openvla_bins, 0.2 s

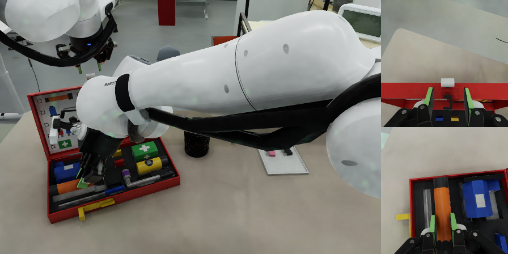R -273 136 674, -52 78 34, -38 -57 73, 26. L -272 -159 716, -23 37 90, 92 -21 32, 44. Camera 582, 3 -79 -61

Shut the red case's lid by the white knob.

129 133 132 128 128 129 0 128 128 128 128 128 128 138
